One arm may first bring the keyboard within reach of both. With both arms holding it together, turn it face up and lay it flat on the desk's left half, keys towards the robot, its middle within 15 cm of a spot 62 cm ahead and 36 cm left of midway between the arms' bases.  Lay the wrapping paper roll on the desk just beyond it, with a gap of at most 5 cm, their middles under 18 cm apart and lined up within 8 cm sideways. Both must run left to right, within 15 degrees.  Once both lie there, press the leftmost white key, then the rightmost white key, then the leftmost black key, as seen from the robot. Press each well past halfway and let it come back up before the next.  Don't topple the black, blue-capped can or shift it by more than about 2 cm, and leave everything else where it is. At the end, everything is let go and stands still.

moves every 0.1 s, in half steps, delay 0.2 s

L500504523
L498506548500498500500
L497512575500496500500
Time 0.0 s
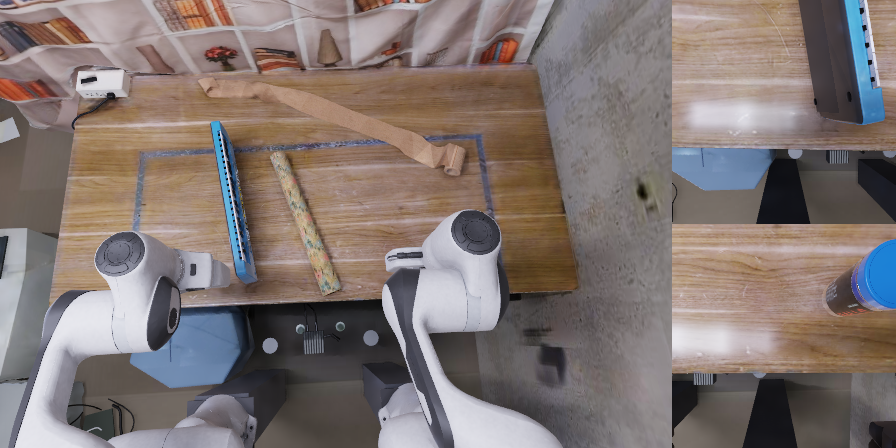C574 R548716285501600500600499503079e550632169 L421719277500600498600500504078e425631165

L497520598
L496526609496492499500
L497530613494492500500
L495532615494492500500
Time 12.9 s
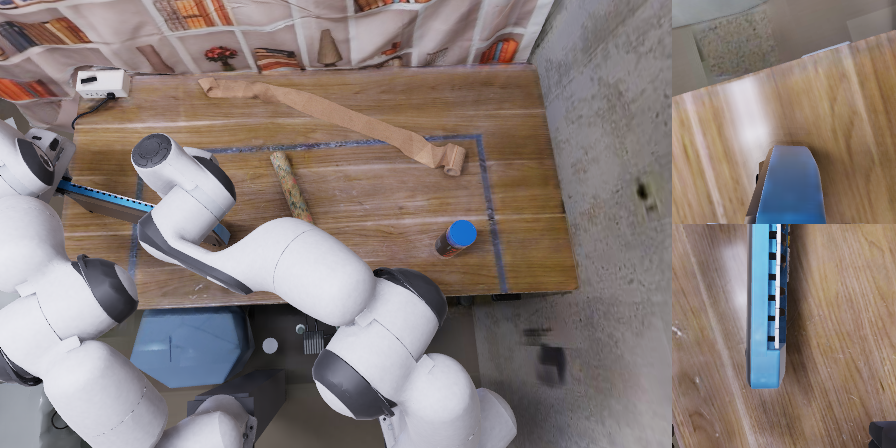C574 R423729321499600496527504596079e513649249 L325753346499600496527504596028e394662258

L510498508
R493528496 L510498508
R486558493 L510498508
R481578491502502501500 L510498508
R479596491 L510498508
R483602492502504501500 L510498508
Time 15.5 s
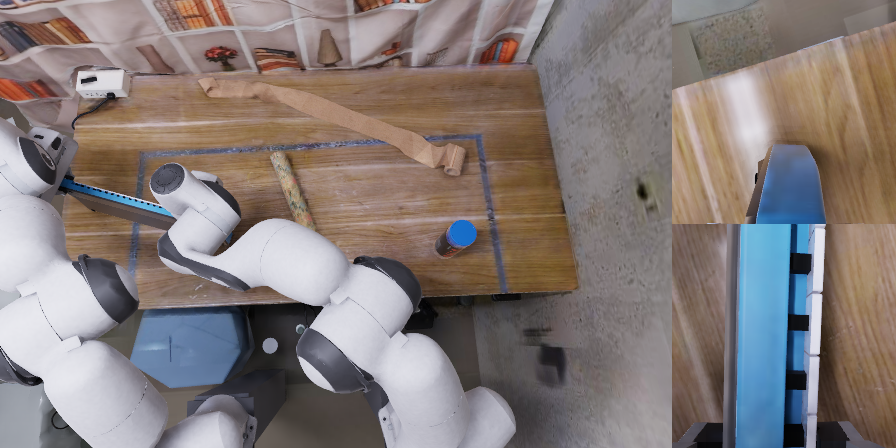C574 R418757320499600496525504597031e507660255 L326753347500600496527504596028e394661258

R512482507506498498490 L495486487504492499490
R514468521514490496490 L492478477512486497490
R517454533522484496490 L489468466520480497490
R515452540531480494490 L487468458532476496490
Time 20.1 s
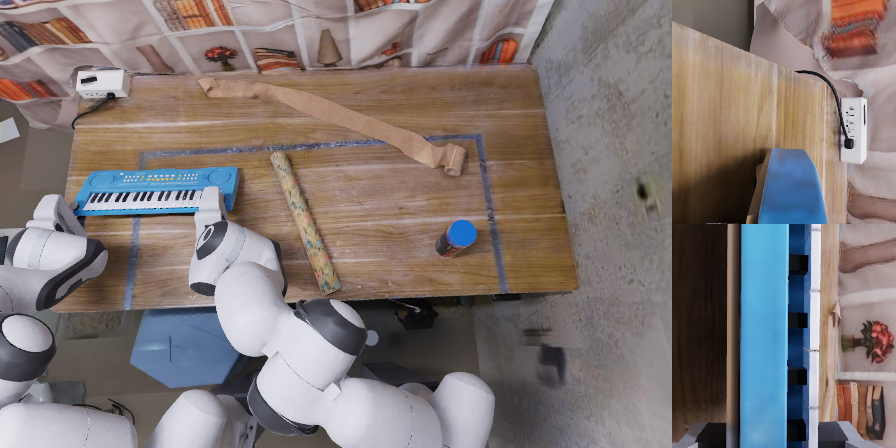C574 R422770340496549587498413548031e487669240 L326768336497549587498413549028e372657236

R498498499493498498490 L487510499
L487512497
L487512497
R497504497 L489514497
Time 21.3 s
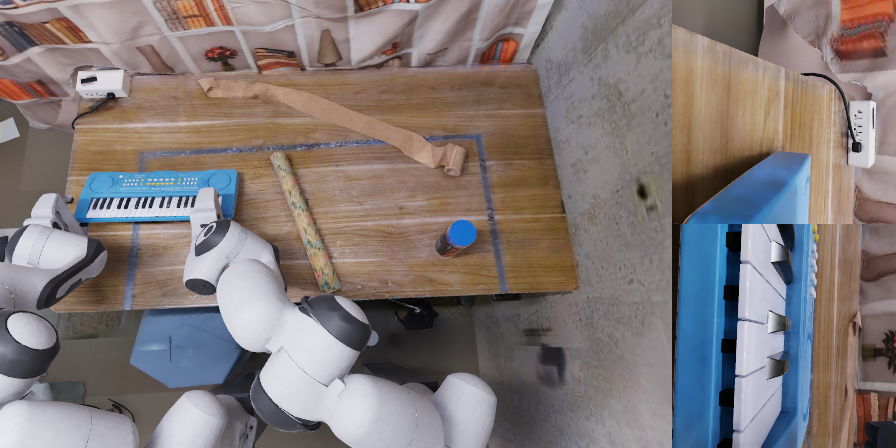C574 R420771337494557582496418557076e488668241 L326769335497554584496416554077e373656237

R518520504491506498500 L493536483484502502500
R518522504491506498500 L493538483484502502500
R518524504491506498500 L493542483482502503500
R518526504491506498500 L492544484482502503500
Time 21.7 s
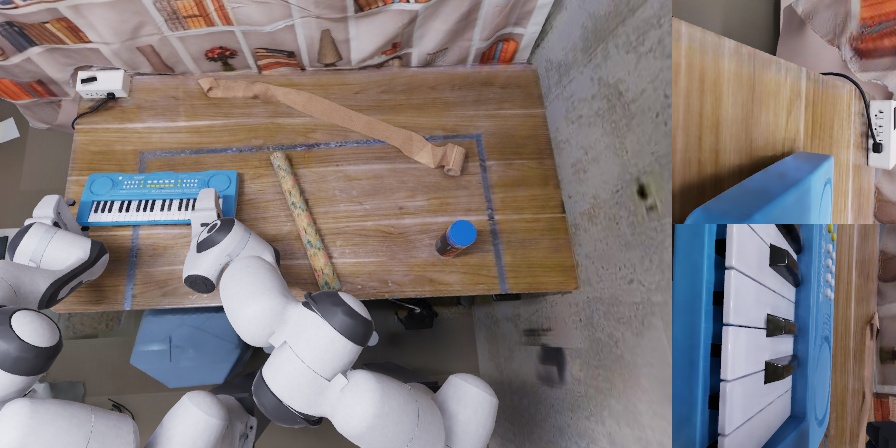C574 R420773336494562578496422562076e489668243 L326771333498560580496420560077e374657238

R519528503489508499500 L492542486482502503500
R519528503489508499500 L492544486483500505500
R521526503491506498500 L494542485483500505500
R521524503491506498500 L496540486482502503500
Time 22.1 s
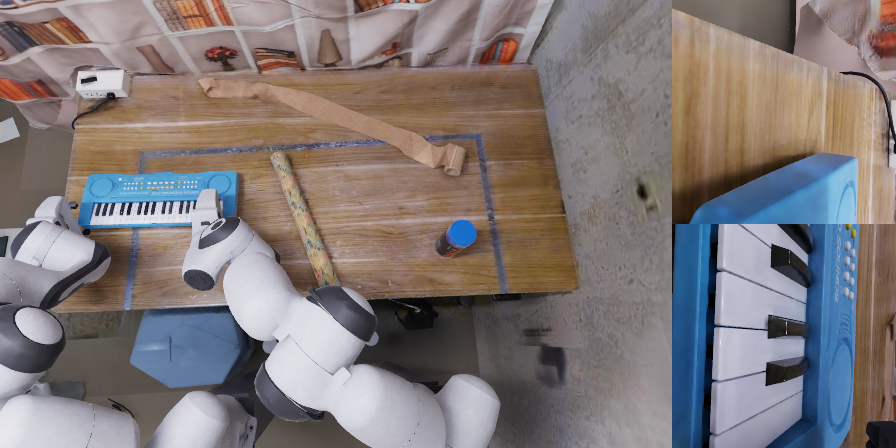C574 R420776335494568573496427568076e490669245 L326774331498565576496424565077e374657239

R528520495495506497500 L501536479486502502500
R532516487497508497500 L503530472490502503500
R542512472499508496500 L511526456493502504500
R549504460501508498500 L522524441495502503500
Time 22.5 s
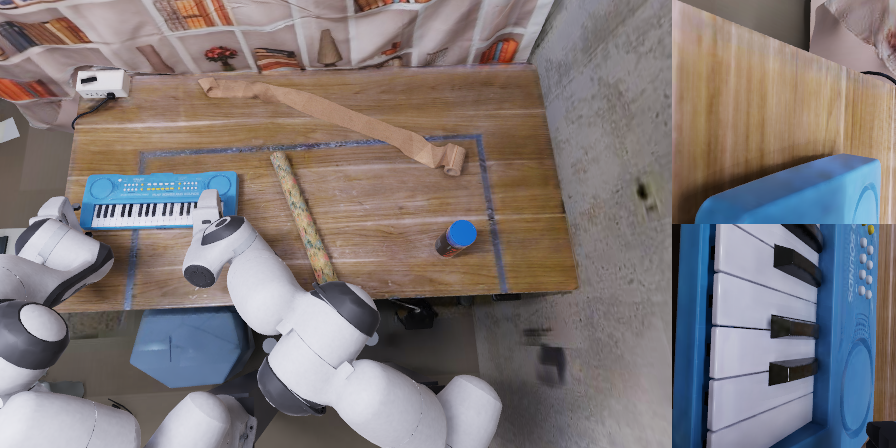C574 R420778333494571570495430571076e491669246 L326775331497569572495428569077e375657240

R547464459497516503500 L523486438491510506500
R542424462490526511500 L519442439488520509500
R545394465484534517500 L526402443483528515500
R553382467480538518500 L539380444481532515500
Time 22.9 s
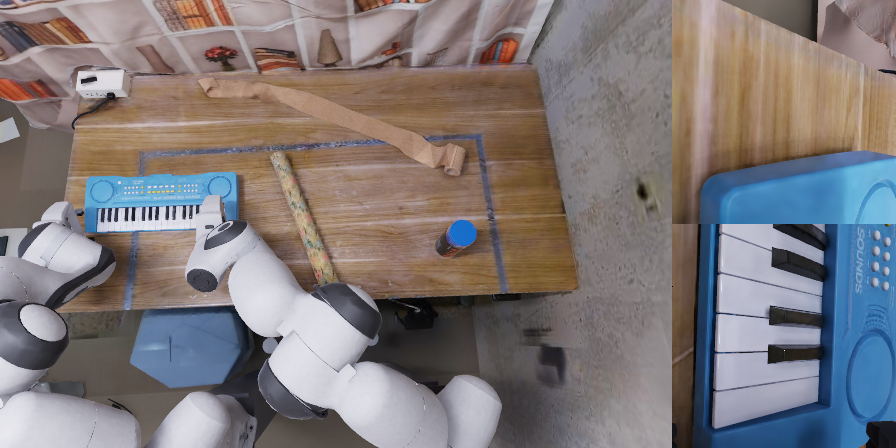C574 R421776329494574567499433574076e494664245 L327776327499571570498430571077e377655239

R577408471479538516493 L569406449481530513500
R597440475480536511493 L599444453482530511500
R605468474480536509486 L618478461482530509500
R589492477485528504486 L594502463483524507500
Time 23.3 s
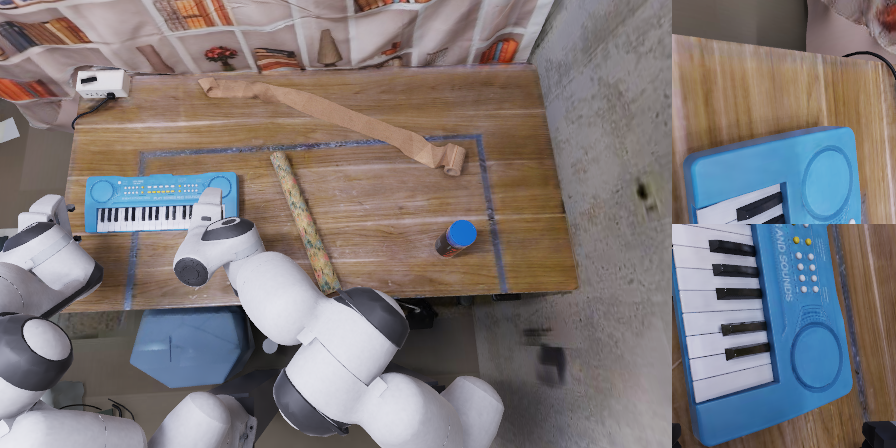C574 R424759326493579560518442579064e501653242 L332760325502576565512435575077e385645234

R587500477483526505493 L589510468484522508500
R589502477483526507486 L583510470484520510500
R595500477480528509486 L592508474485522512500
R588500479485524506486 L578506473486518510500
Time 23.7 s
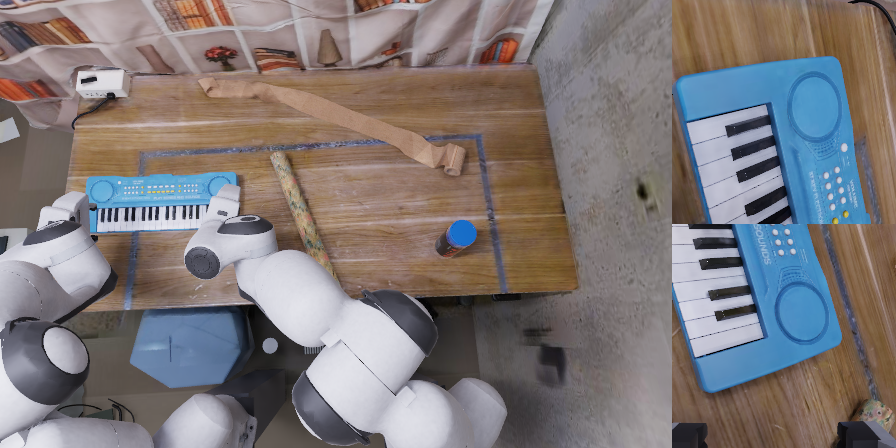C574 R432756325495583555528449581048e508647241 L345759324507579561521440577077e392641233

R589498479484524508486 L584502474486520510500
R592496474482526509486 L586500473487520512500
R596496473480528509489 L594502473485522512500
R586500473483524507494 L580502473487518512500
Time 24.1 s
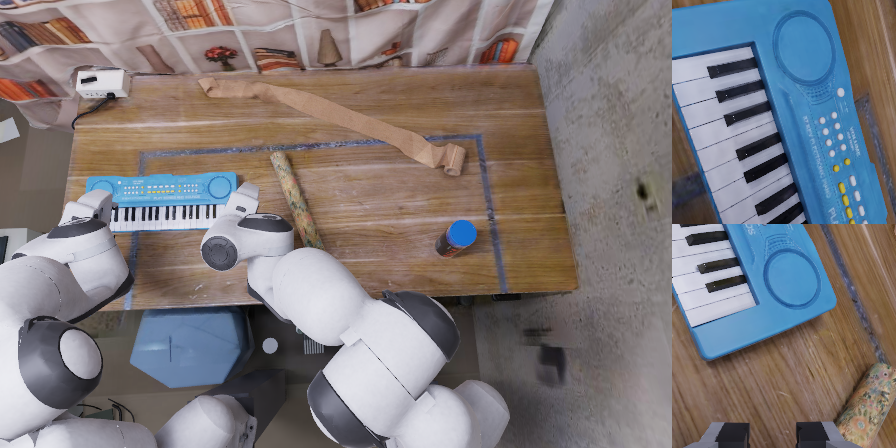C574 R441754324494587549539457581013e514643240 L357760325510582556529444578077e396639234

R588498473483524507492 L582502472487520512500
R589500470482526509500 L584502472487520512500
R595500469480528509500 L590502474485522512500
R584502472483524507500 L573502472487518512500
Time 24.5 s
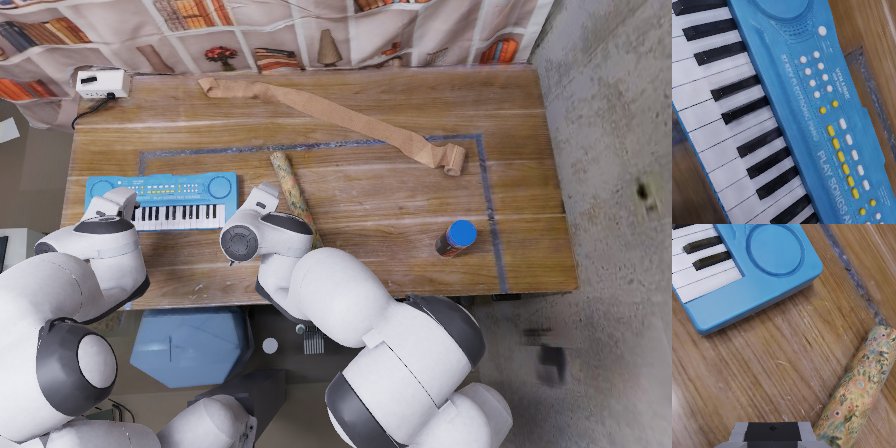C574 R450751323492590542550467580000e520639238 L370760326511586550538449577077e402637234

R585500469481524507500 L578500473488520511500
R586500467480526509500 L580500473489522513500
R592500465478528510500 L588502473487522514500
R580502467483524507500 L571502473489518513500
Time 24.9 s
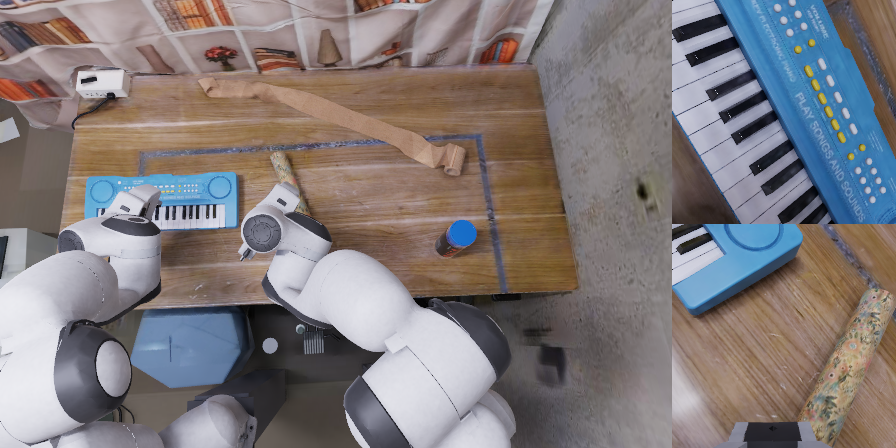C574 R459749322490593536559477577000e526636236 L382760326513588545546455576077e407636234

R582502466483524507500 L571502473489518513500
R581500462480524509500 L571502471487520514500
R587500461478526510500 L577502471487522514500
R576502466481522507500 L561500472488518511500
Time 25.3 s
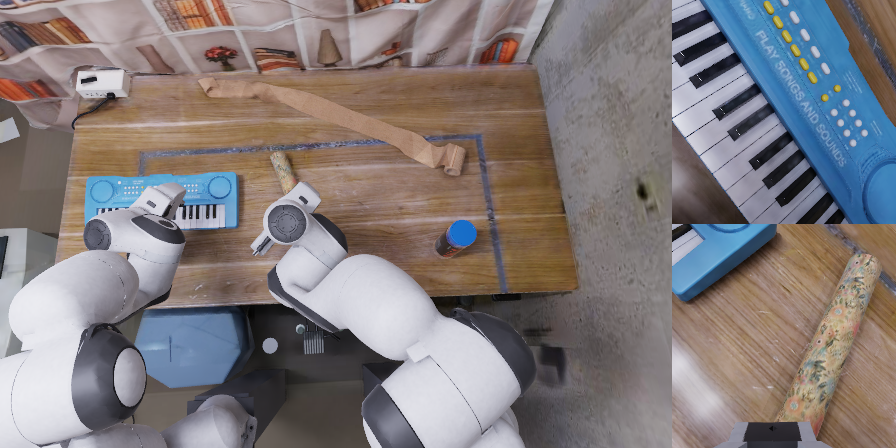C574 R468747321486594530568487572000e531633233 L395760327513591539554460574077e411635234

R579502463481524507500 L565500473490520511500
R579502461477524508500 L568500474488522511500
R584500457473526509500 L578502473487524512500
R572502458477522506500 L563502473488518509500
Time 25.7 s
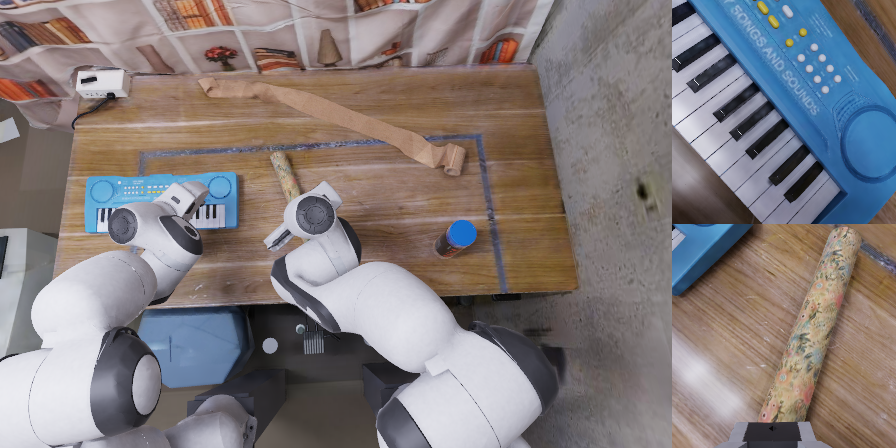C574 R477745320481595526575497566000e535631229 L407760328513593534562466571077e416634234

R572498458477522506500 L565502473488520509500
R571498456475522509500 L568502474488522509500
R575498455472524511500 L576502474486524510500
R565500458475520509500 L560500476487520507500
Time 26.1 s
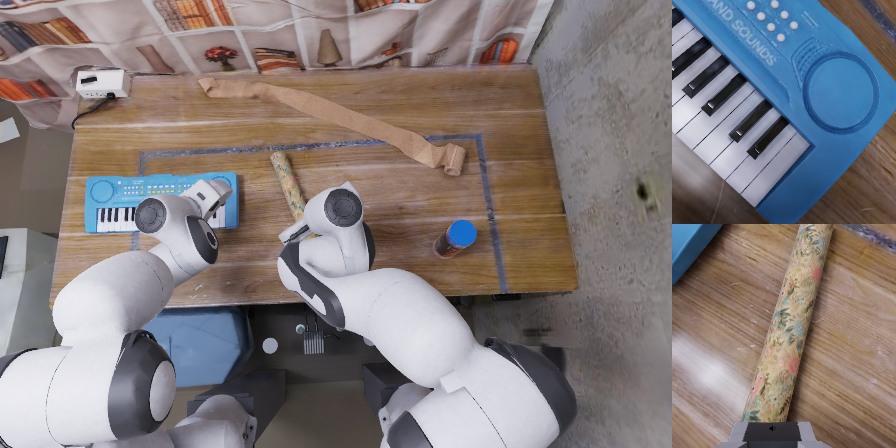C574 R487743319477595520581507558000e538629225 L420760328511595528569472566077e421634234

R568498459475522509500 L563500479487520507500
R570498459474524511500 L564500483488520509500
R576496457473526513500 L574500489486522510500
R564498460476520510500 L558500491487520507500
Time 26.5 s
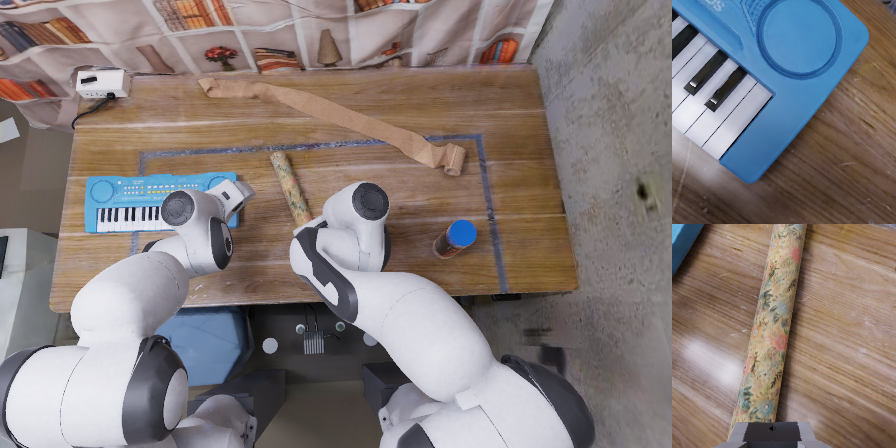C574 R495741318473595515585516550000e540627220 L432761327510597522576478561077e425634234

R564498458474520511500 L563500494487520507500
R563496457473522513500 L564504498488522509500
R569496455471524516500 L572506500486524510500
R560498459474520513500 L558510501488520509500
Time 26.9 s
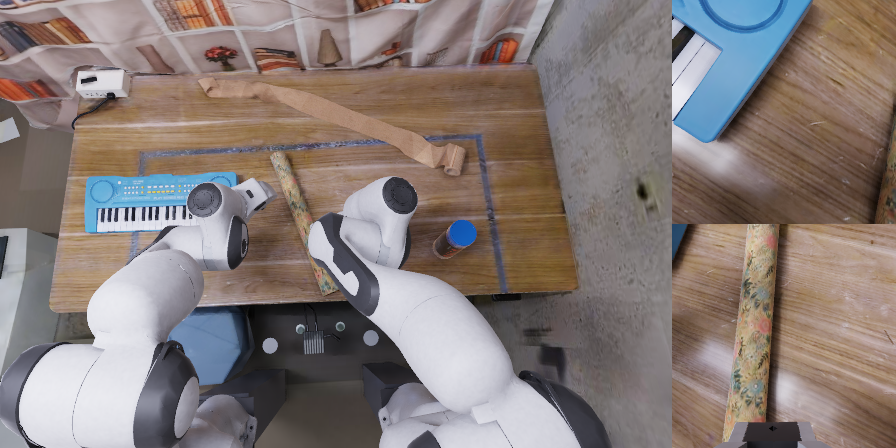C574 R505739316468594510588526539000e543626216 L445759326508598516582484555077e429634234

R562496459474522513500 L561514503488520509500
R559496458473522515500 L564520506486522510500
R563494457472524518500 L570524508484522510500
R553496457475520515500 L559526511488520509500
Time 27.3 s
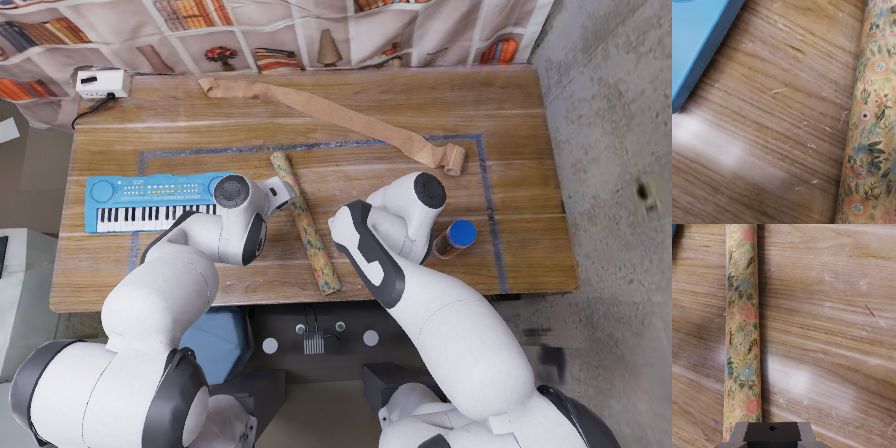C574 R515737315462592506589535528000e545626214 L457757326506599511587489548077e432634234

R547496459477518514500 L555528512487518507500
R539498459478516512500 L544528511489518507500
R533500460478516512500 L538528511489516507500
R529500461480514511500 L534526510489514507500
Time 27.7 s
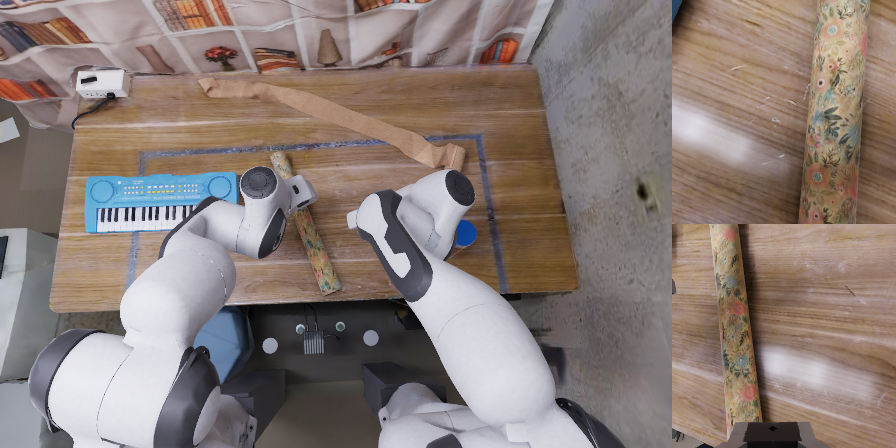C574 R523735314457590504589542518000e547625212 L467758326504600506591494542077e435635236

R523502463480514509500 L529524507491512506500
R518502464482512509500 L524524506491512506500
R514504465482510509500 L520524505493512504500
R512504466481510507500 L518522504493510504500
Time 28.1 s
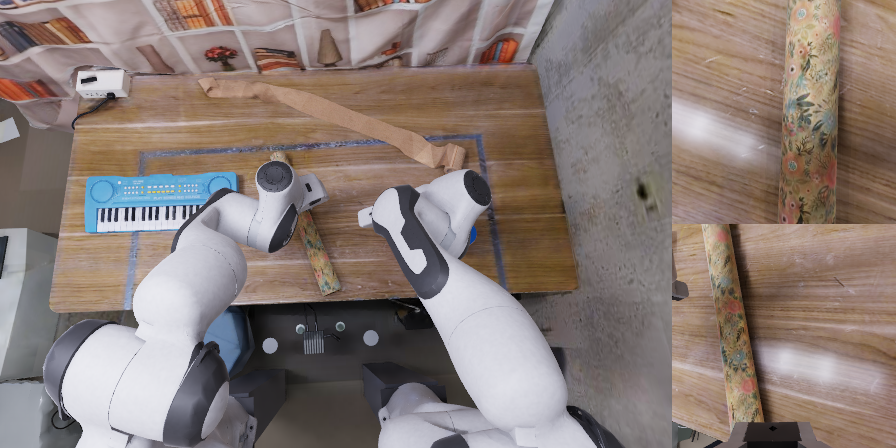C574 R527734313454589503588545513000e548625211 L472758327502600504592496539077e437637237

R512502466481510507500 L516522504493510504500
R512502468483510507500 L516522504493510504500
R508502469483510507500 L511524503493510504500
R504502470485510506500 L507524502495508503500
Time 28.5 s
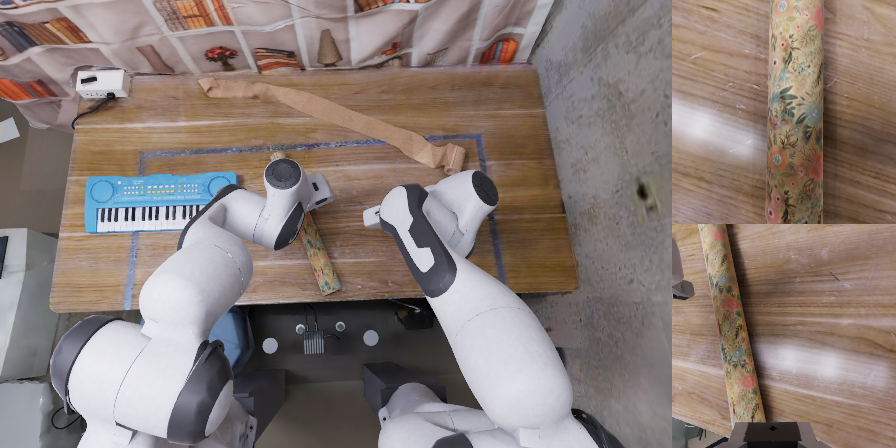C574 R529734312453588502588547511000e548625211 L475758327502600503593498536077e438638238

R501504471485508506500 L501524502495508503500
R499504471485508504500 L499524502495506503500
R498504469485506504500 L497522503495506503500
R499504471485506504500 L497522503495506503500
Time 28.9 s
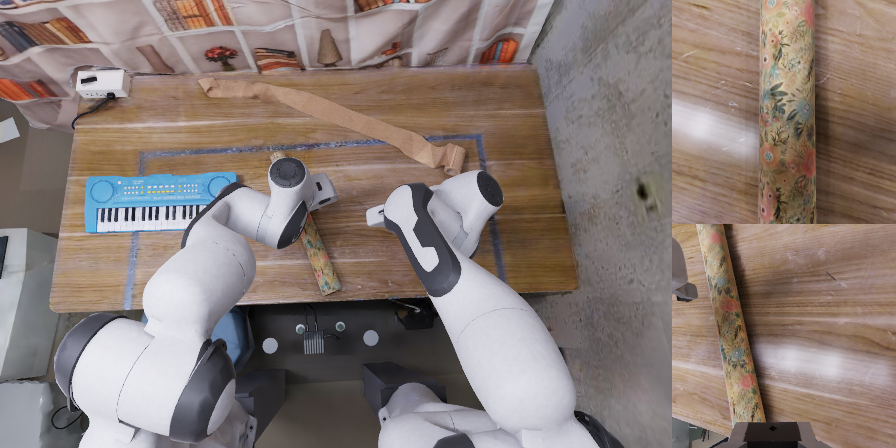C574 R530733312452588502587548509000e549625211 L477758327501600502593498535077e439638239

R499504471485506504500 L497522503495506503500
R499504471485508504500 L496522501495506503500
R499504471485508504500 L496522501495506503500
R499504471485508504500 L496524501497506503500
R499504471485508504500 L496522501497506503500
R499504471485508504500 L496522501497506503500
R500504475488506503500 L498522501497506503500
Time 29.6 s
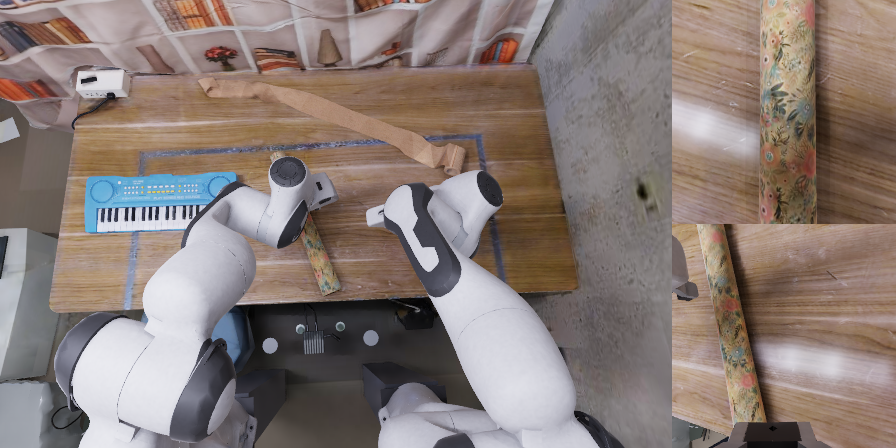C574 R530733312451587501587549509000e549625210 L477758327501600502593499535077e439638239

R499504482492504500500 L498522501497506503500
R499504488 L498522501496506501500
R497502490 L496522501496506501500
R498502492 L497522503496506501500
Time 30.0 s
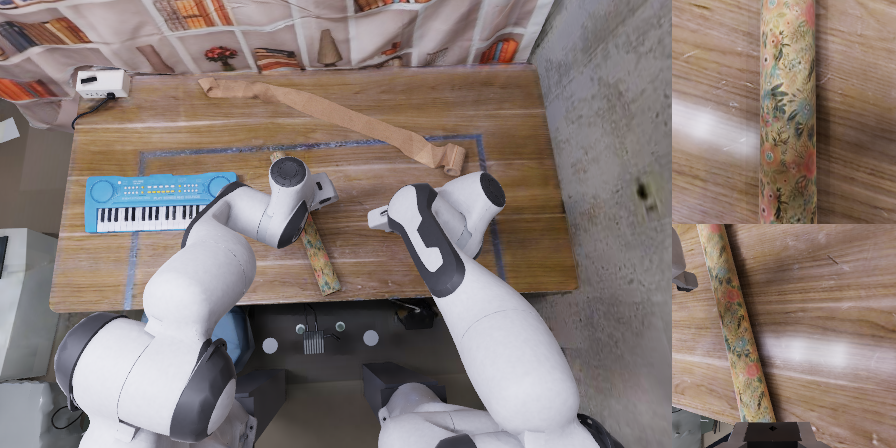C574 R530734310450586499586550505000e549625210 L477758327501600502593499535077e439638239

R498502492 L496522501496506501500
R498502492 L497522503496506501500
R498502492 L497522503496506501500
R498502494 L497522503496506501500
R498502494 L497522503496506501500
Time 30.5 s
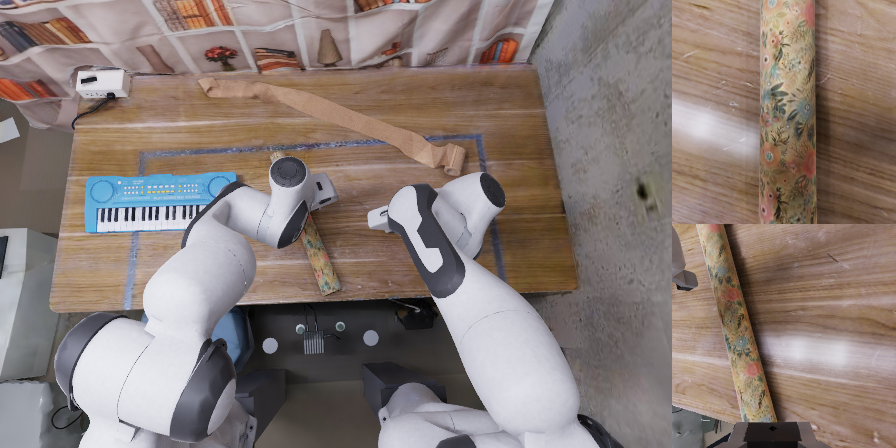C574 R530734309450586498586550504000e549625210 L477758327501600502593499535077e439638239

L497522503496506501500
L497522503496506501500
L497516503496506501500
L497508503498506501500
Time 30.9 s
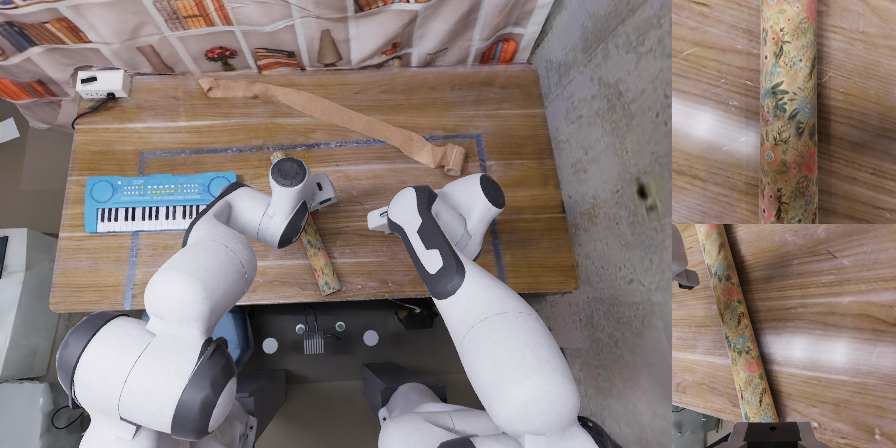C574 R530734309450586498586551503000e549625209 L477760327500600501594499535077e439639240

L497502503
L494498502
L494496502
L494498500
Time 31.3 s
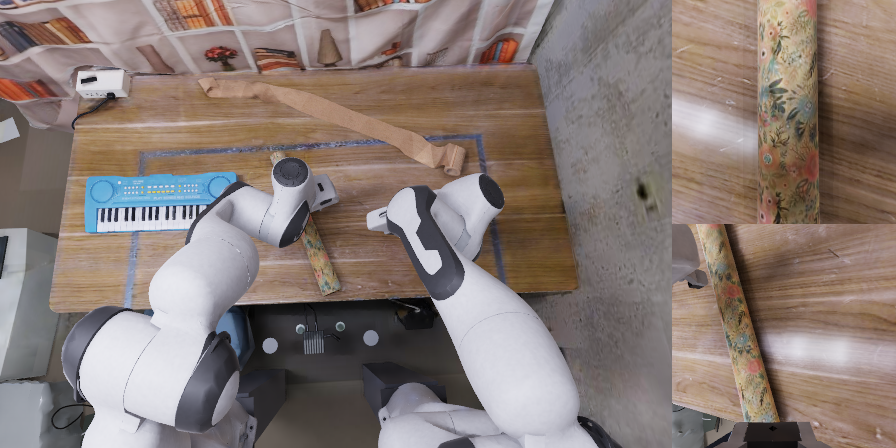C574 R530734308450586498586550504000e549625209 L477761328500600500594500535077e439640241

L494498500
L494498500
L494498500
L494498500
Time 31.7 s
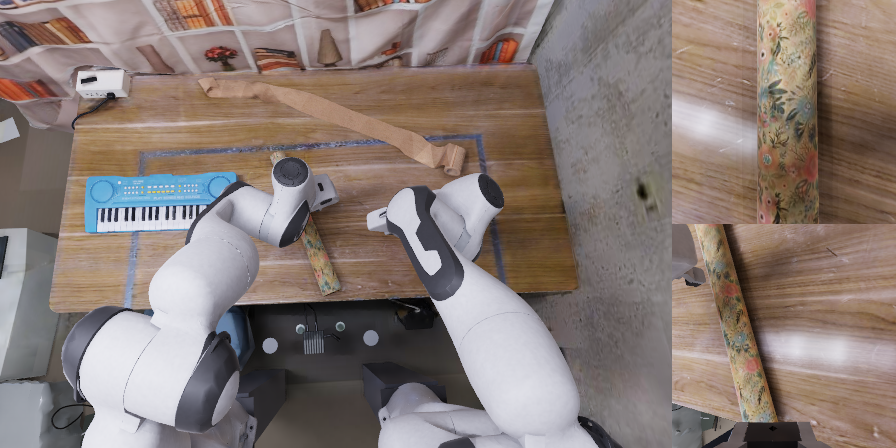C574 R530734308450587497587550504000e549625209 L477761328500600500594500535077e439640241

L494498500
L496498499
hold
hold
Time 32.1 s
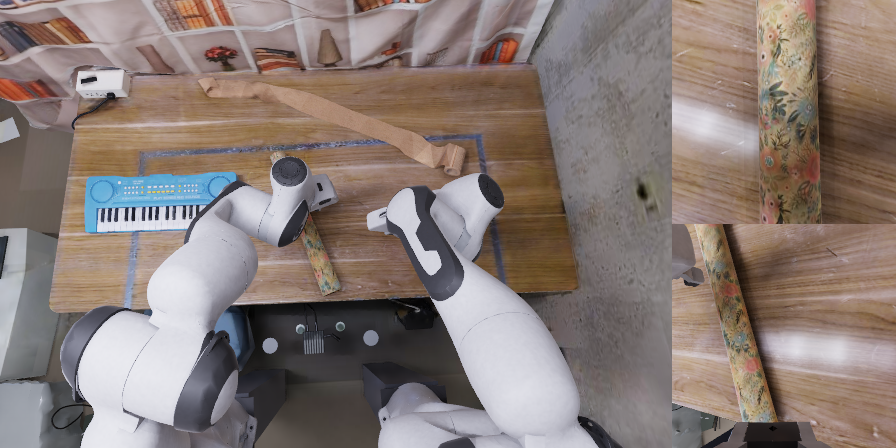C574 R530734308450587497587550504000e549625209 L477761328500600500594500533077e439640241

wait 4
L502528499
L504558501500496500500
L504558501
L507578504
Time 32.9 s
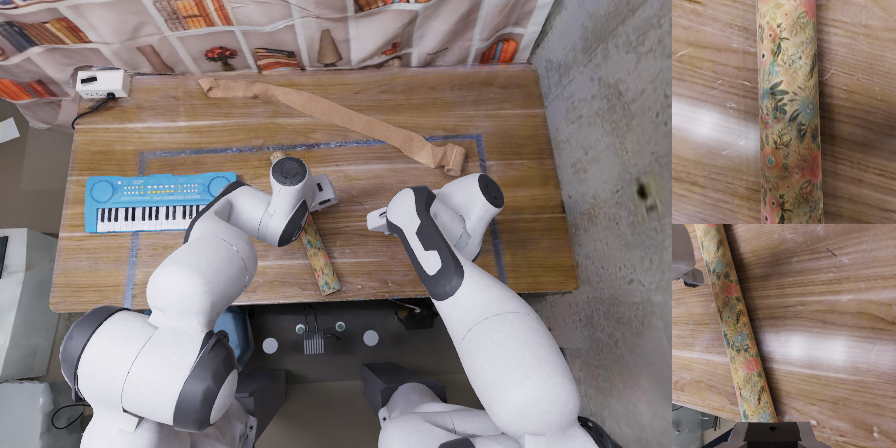C574 R530734308450587497587550504000e549625209 L476762327500600499595500532077e439640242

L508592508502494499500
L509572510504494499500
L510580514504492501500
L510586516504490501500
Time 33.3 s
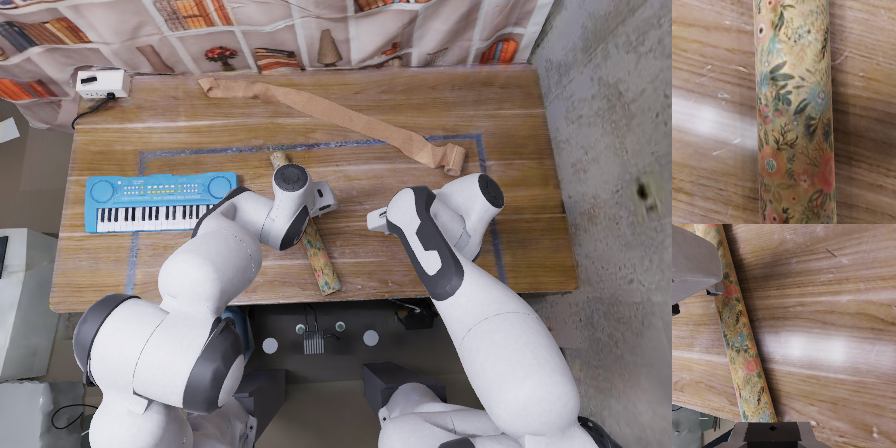C574 R530734308450587498587550504000e549625209 L477773326500600498595501532077e441644247

L510578514506492500500
L507570513506492500500
L505550513506494500500
L505532511505494503500
